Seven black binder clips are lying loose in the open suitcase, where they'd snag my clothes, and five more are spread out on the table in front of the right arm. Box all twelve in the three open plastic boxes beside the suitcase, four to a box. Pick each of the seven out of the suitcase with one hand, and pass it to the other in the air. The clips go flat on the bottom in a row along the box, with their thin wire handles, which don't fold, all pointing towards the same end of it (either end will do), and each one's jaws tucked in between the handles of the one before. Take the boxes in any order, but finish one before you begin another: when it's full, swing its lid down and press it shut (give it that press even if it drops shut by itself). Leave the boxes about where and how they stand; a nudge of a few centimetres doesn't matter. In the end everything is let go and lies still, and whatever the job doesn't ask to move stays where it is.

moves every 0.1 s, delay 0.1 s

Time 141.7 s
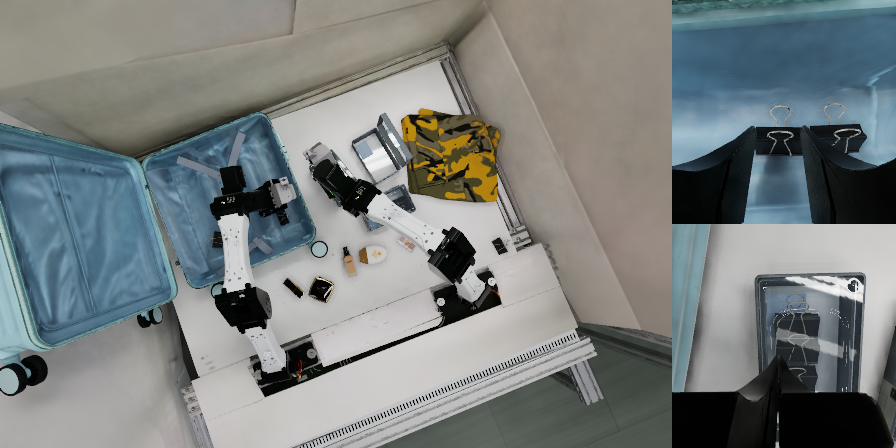C586 R491747303458577548578504563000 L454752290560576527532508406039

R507518496499502497500
R507518496499501497500
R507518496499501496500
R508518494498501496500
R510518493497501495500
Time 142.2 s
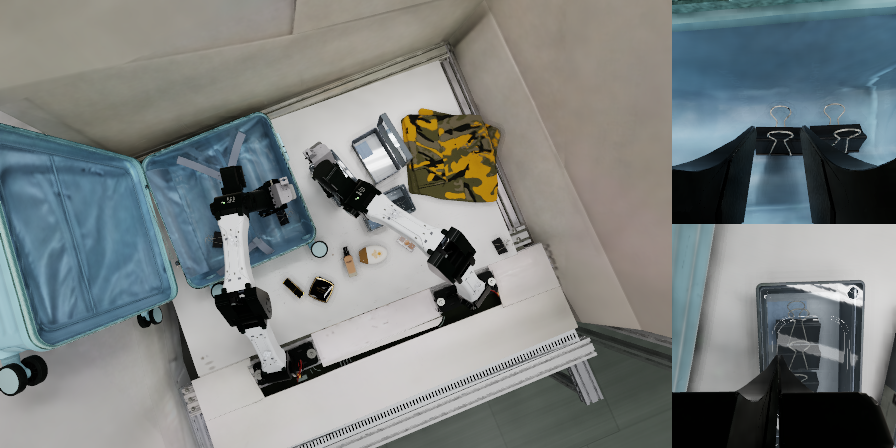C586 R490747304457575550578504562000 L454752290560576527532508406039

R510518493497501495500
R511518492496500495500
R511518492496500495500
R511518492495500494500
R511518492495500494500
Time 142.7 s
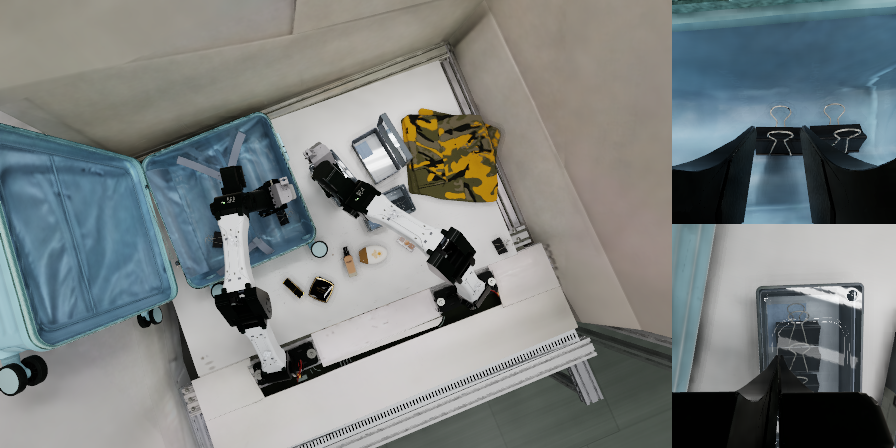C586 R490747304456574551579504562000 L454752290560576527532508406039

R511518491495500494500
R511517491495500494500
R500500500500500500500 L500500500
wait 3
R500493500 L500500500500500500468
R500486500 L500500501500500500468
R501470500500501502500 L500500501500500500476
R502455500499502504500 L500500501500500500488
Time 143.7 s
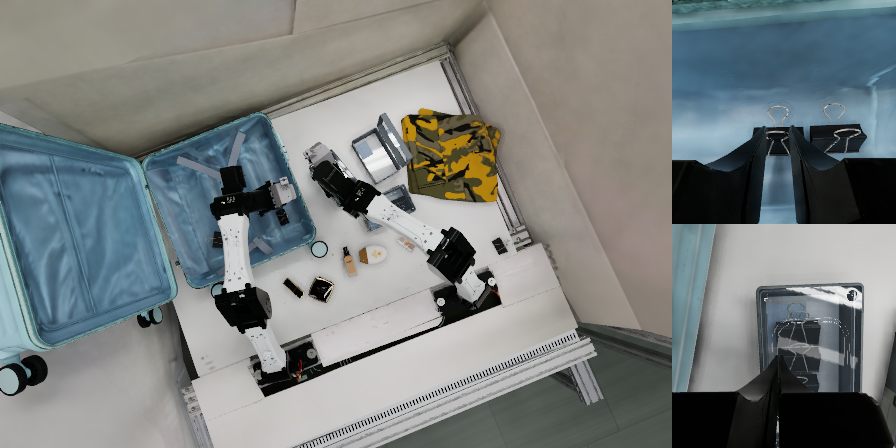C586 R490747304457575550579504562000 L454752290560576527532508406019

R502448502499505511500 L500498501501500500488
R500439504500507520500 L500497502501500500488
R500434505500510529514 L500487501
R502426507501512535506 L500477501
R501419510501514542520 L499457500509500502490
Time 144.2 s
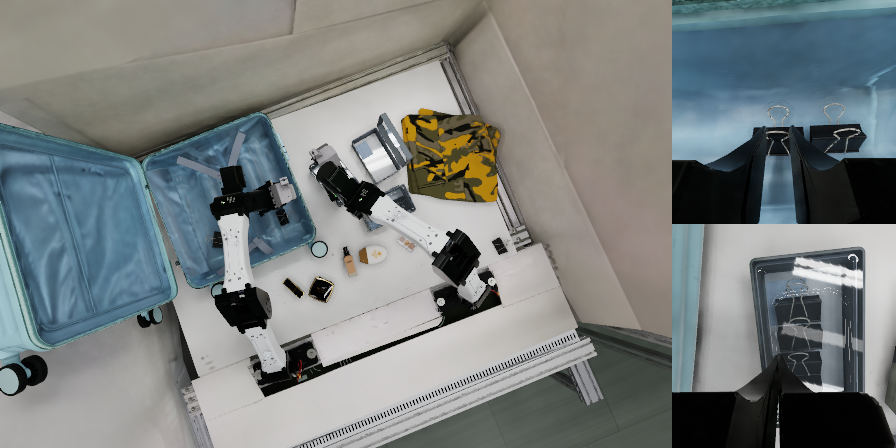C586 R495745299457578546583514554010 L454751290560576527532508406019

R498417510502515547511 L499444499515500503490
R498418506500514551530 L499430494525500505490
R498419503499514554519 L498409498537500507490
R499416501497513558531 L498396501539495501490
R500414499496512561519 L496391506536490493490
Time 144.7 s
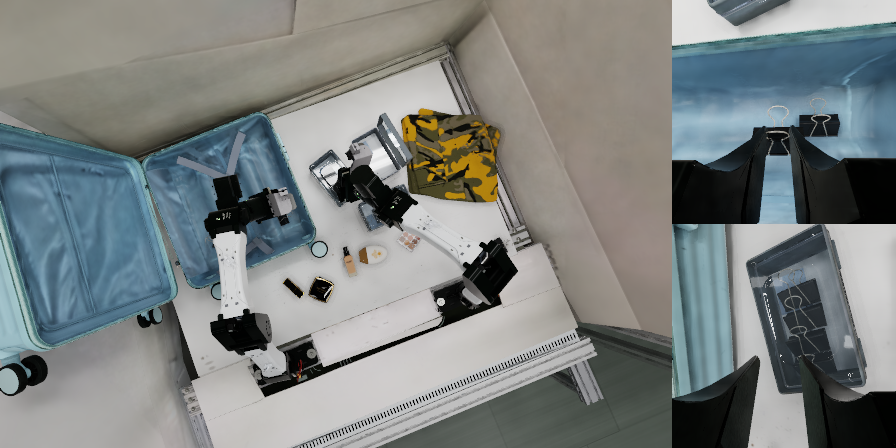C586 R502738296439562549579552532042 L455730284557571542531528409019

R503411494494509565531 L498398507520484476490
R506408489493507569519 L501411501503481462490
R509406481490503572514 L509425495485482452490
R512403475489499574500 L516427490476484448490
R507402467490495571500 L529440485466488447490
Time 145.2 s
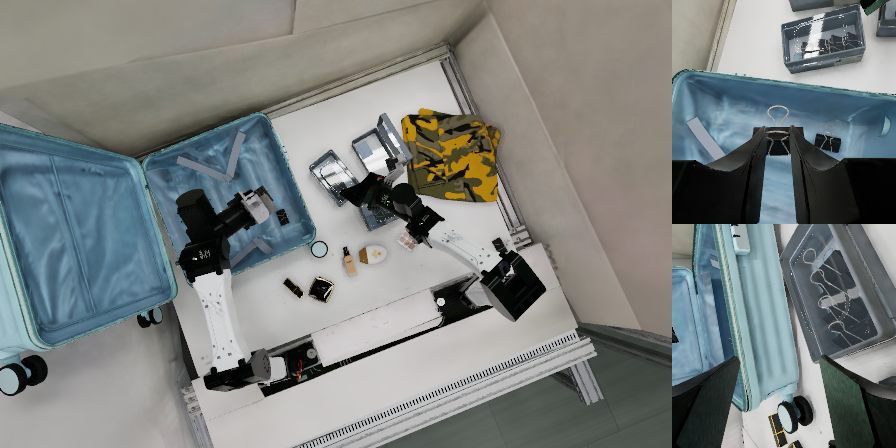C586 R509731289420531551536593501073 L454696284564545562560522423019

R504402461491492568500 L538464480456491447490
R497407465498491555500 L545494481447493449490
R493421472502492542500 L547511483443494452490
R492436480506493529500 L549521488442495456490
R497448488508496520500 L551525492442496458490
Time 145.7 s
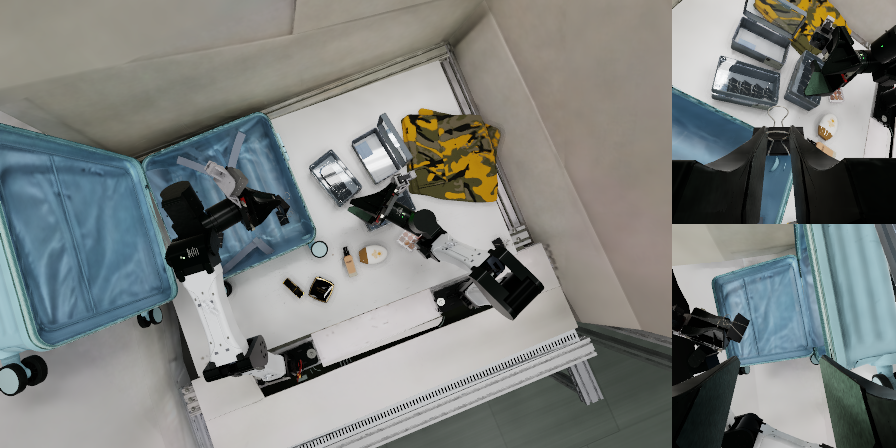C586 R509716279411495546486598485073 L467688279579534551561448439019

R500459494508498514500 L548531497441496462490
R501466496508499511500 L544534503441496465490
R501469497508499509500 L536529507449496471490
R501470497509499508500 L531524507457497476490
R501473497508499507500 L521512505472498483490
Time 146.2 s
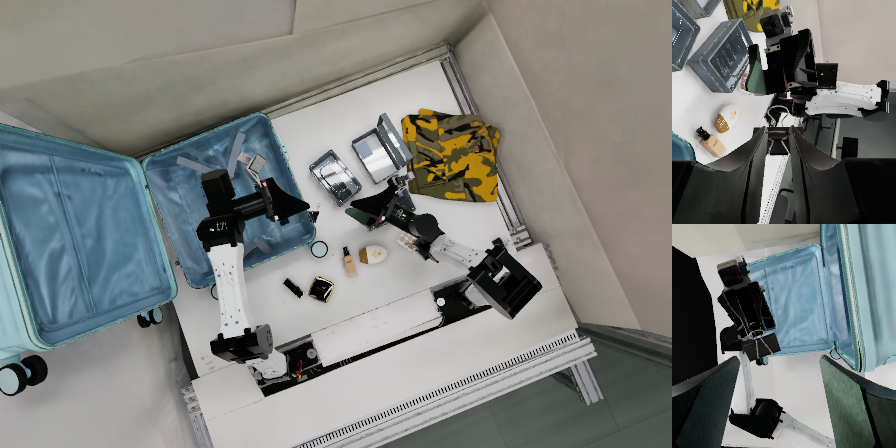C586 R509712278412488545480597485073 L481700278589530534533406496019

R500476497507499506500 L514503504485500489490
R500480498506499505500 L508500503494501493490
R500484498505499504500 L506500502498501496490
R499487499504499502500 L506502502500502497490
R499490500503500502500 L506503502501502498490
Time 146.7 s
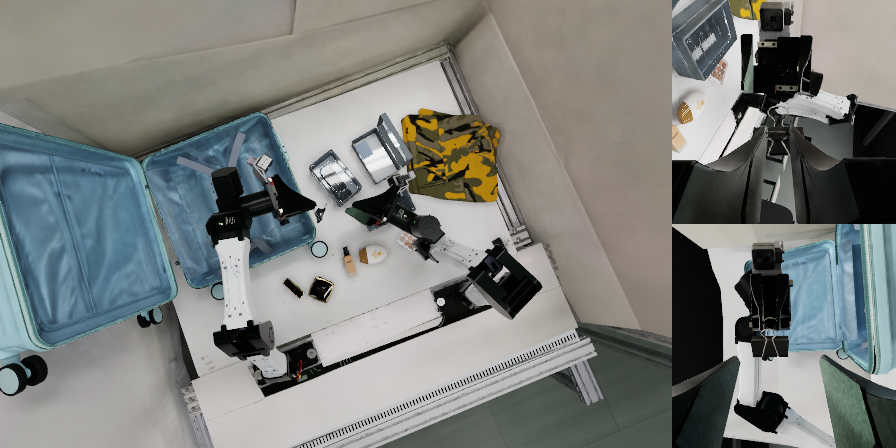C586 R509708277412482544475596490073 L483700279591527532525404510019

R499493500 L505504501
R500497500 L504505501
L502504501
L500502501
R500502501
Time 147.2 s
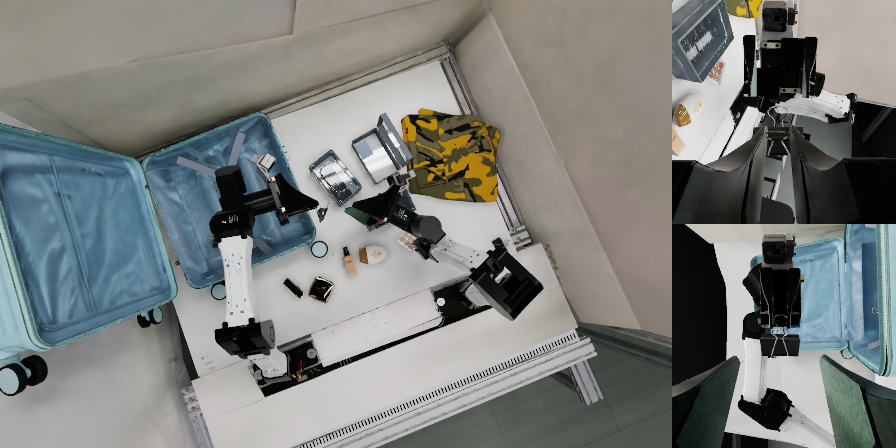C586 R509705277412480543474596492073 L485701280592525531524403509019

R500503501
R500503501
R500503501
R500503501
R500502501
R499503501
R495501501498500499500
R490500501
R479496502497499499500
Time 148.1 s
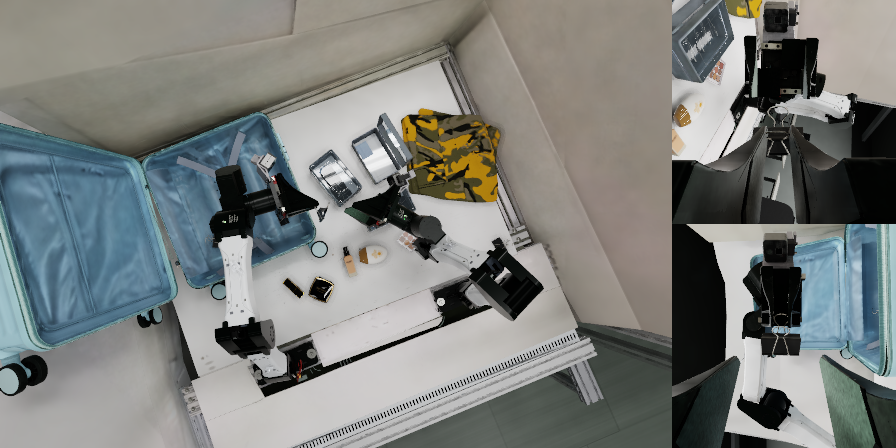C586 R508705277412480543474596492073 L485701280592525531524403509019

R471494504497500499500
R468496506496500498500
R469503507495501497500
R473514509494502495500
R476519511494503494500
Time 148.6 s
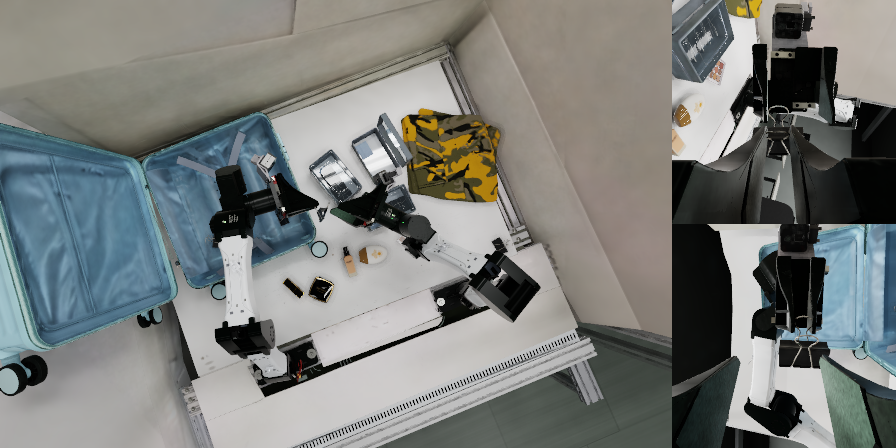C586 R498697276411476540471595493073 L485701280592525531524403509019

R483520510495503495500
R488518509496502495500
R492516507496501496500
R494515505497501497500
R495515505497501497500
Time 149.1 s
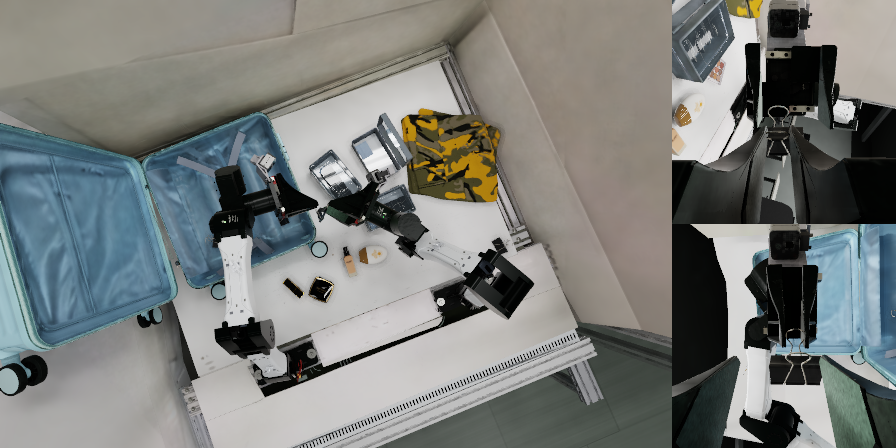C586 R494698277412479541473596491073 L485701280592526531524403509019

R496515504497501497500
R496515505497501497500
R497513504497501497500
R498509503
R499503501
